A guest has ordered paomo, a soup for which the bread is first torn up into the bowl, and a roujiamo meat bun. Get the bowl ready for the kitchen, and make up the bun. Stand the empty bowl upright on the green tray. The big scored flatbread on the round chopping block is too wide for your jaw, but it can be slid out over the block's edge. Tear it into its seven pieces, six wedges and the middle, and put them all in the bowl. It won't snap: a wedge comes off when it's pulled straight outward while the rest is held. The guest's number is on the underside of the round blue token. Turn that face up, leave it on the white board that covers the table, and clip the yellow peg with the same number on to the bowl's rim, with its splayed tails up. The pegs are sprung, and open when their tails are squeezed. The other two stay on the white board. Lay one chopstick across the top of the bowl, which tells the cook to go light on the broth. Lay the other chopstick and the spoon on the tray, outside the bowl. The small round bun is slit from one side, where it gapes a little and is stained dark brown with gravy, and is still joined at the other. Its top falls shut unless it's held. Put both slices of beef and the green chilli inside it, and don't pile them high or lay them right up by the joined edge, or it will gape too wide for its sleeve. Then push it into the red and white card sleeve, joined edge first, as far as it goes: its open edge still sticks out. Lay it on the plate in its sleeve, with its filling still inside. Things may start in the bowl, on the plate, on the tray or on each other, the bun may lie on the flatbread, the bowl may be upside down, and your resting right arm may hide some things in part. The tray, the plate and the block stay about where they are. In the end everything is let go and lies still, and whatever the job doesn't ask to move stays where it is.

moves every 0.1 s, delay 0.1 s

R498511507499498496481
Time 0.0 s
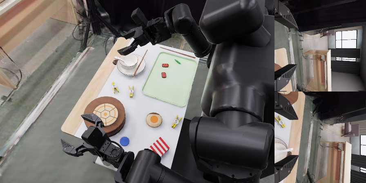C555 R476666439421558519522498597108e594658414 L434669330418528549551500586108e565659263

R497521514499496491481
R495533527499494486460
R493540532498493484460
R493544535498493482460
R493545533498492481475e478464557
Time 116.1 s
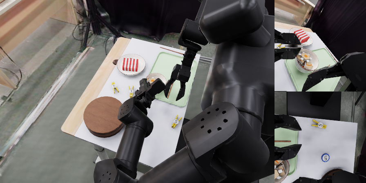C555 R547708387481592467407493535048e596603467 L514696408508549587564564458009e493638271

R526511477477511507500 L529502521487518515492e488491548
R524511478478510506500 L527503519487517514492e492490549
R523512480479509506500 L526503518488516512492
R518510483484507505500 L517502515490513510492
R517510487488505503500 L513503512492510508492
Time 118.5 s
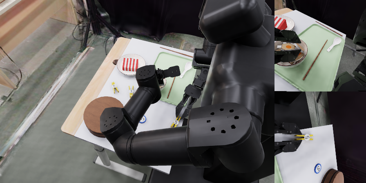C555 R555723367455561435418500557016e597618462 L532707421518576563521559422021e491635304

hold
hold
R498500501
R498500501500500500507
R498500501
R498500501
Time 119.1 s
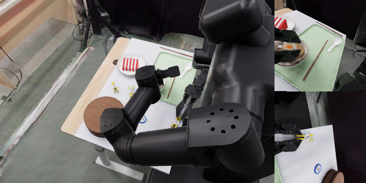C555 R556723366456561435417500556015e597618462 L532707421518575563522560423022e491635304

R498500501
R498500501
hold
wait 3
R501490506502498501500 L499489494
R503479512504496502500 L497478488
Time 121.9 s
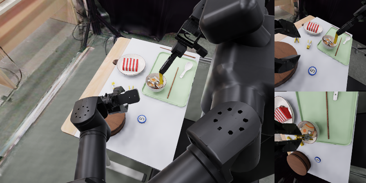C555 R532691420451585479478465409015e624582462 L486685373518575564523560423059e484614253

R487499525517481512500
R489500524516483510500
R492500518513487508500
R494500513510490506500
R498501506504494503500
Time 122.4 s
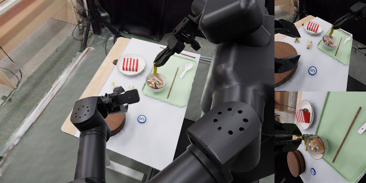C555 R526690432441579487512493401015e625581461 L486685373518575563523560423059e484614253

R501502501
R502502500
R502501498
R502501499
R502501498
R502501498
R501501498
R501501498
R501501498
R501501498
R501501498
R501501498
R501501499
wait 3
R503500499500506500500
R506501498500512500500
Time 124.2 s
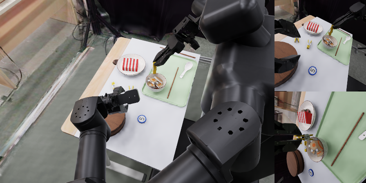C555 R526691433440579488514495401015e625581461 L486685373518575563523560423059e484614253

R511501495499518499500
R513502495499522499500
R514502492499523500500
R515503491499523500500
R513503490498518499500
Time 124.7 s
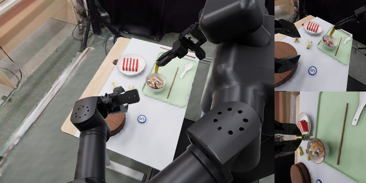C555 R530691433439578512477497403015e626582461 L486685373518575563523560423059e484614253

R511503491498514499500
R506501495499508500500
R503501495
hold
hold
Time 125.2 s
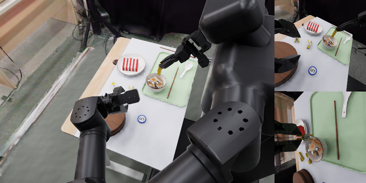C555 R534692431442579521461495408015e623585462 L486685373518575563523560423059e484614253

hold
R499503500
R499506501
R500506502
R501506501
R501507501
R501506501
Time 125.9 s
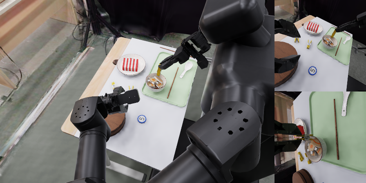C555 R533694431442578521461495408015e622586463 L486685373518575563523560423059e484614253

R501506501
R500507502
R501506502
R501506501
R501507501
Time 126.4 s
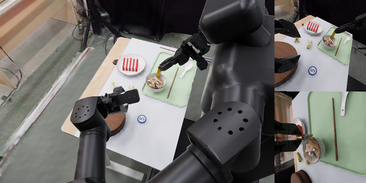C555 R533697431442579521461495408015e620588463 L486685373518575563523560423059e484614253

R501506501
R501503501
R502502500
R502502500
R502502500
R501502500
R501502500
R501502500
R500500500
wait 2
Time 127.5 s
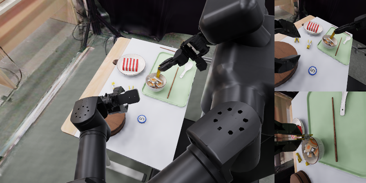C555 R533698431441578521460495408015e619589464 L486685373518575563523560423059e484614253

hold
hold
R500500500500500500530
R500500500500500500530
R500500500500500500522
R500500500500500501509
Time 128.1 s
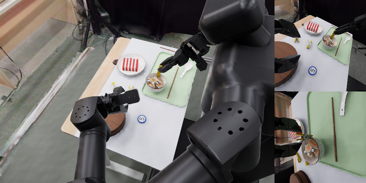C555 R533698431442579521461495408039e620588464 L486685373518575563523560423059e484614253

R505489499
R510478497
R517481512499500496500
R522489528497500492500
R522501548498501490492
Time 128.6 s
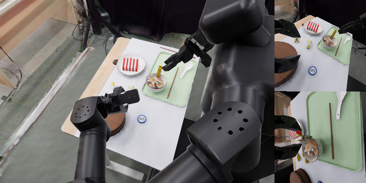C555 R540693432446582517461494408045e627581460 L486685373518575563523560423059e484614253

R520512557498501488492
R521517561498501487489
R520516561498501488493
R521518560498501487494
R521519559497500487500
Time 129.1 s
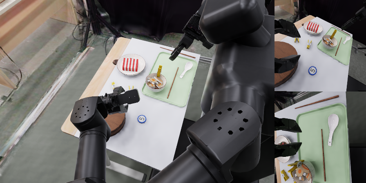C555 R553701457467594510460496409034e629575458 L486685373518575563523560423059e484614253

R521519558497500487500
R522520559497501486500
R520519554497501487500
R519518552497501488500
R515514542498501491500
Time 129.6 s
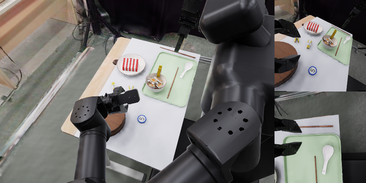C555 R566711483492600502459498409031e618583464 L486685373518575563523560423059e484614253

R511511534499501493500
R506506518500500496500
R500502508
R499500503
R499500503
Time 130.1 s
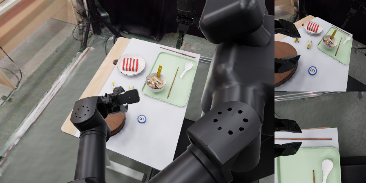C555 R570715493500600500459500409031e609590467 L486685373518575563523560423059e484614253

R499500502
R499499502
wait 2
R497501499498500496500
R495501498496500491500
R490509498496500492500
R490517499498500495500
R497520499499500497500
R501520499
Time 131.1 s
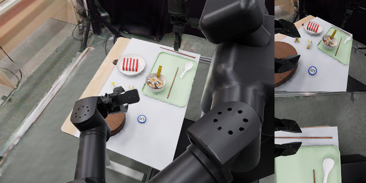C555 R568719492512599494459500409031e599597468 L486685373518575563523560423059e484614253

R504517501
R503513500
R502507501500500500469
R501503501500500500469
R500500499500500500479
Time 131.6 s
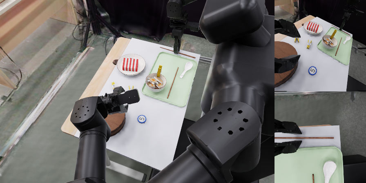C555 R569725493513599494458500409014e596601468 L486685373518575563523560423059e484614253

R499500498
R499501498
hold
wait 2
R497488497
R495476495500498500496
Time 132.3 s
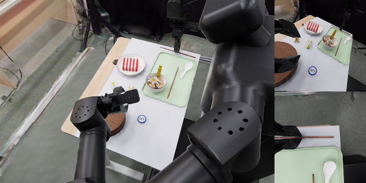C555 R569724492513599494458500409005e596600468 L486685373518575563523560423059e484614253

R479470486500492501496
R465470475500486501496
R453472465499483502496
R451473462500481502496
R451473460500481502496
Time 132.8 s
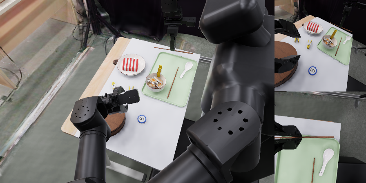C555 R557711481515599497477500403005e595597469 L486685373518575563523560423059e484614253

R451472460499481502496
R454472460500480501496
R456472457500480501496
R467471451500479502496
R477471448500479502496e473486498
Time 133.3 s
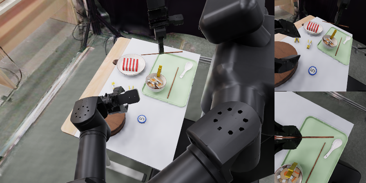C555 R536697459515599502513500401005e581598468 L486685373518575563523560423059e484614253

R489476445500478500496
R492479443501478500496
R494490440500478500496
R495499439500478500496
R497515451500482500496e462498485
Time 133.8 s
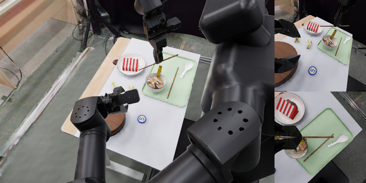C555 R530688430512599507549500413005e566594465 L486685373518575563523560423059e484614253

R498527463500486500496e468504484
R500531482501492500496
R502533490500497499496
R503528497
R501522498e495503496
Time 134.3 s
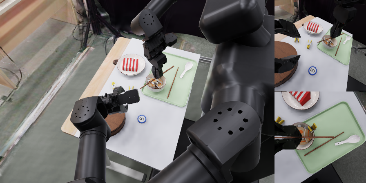C555 R529701417511599510563500422005e553598459 L486685373518575563523560423059e484614253

R500516499e495496498
R499510502
R499505502500500500515
R499502501500500500515
R500501501500500501512
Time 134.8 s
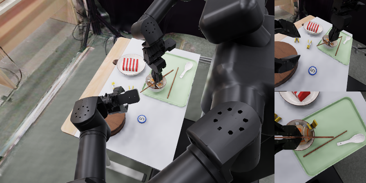C555 R529707416511599509563500422010e552599458 L486685373518575563523560423059e484614253

R499500501500500501505e498494500
Re497494500
hold
hold
hold
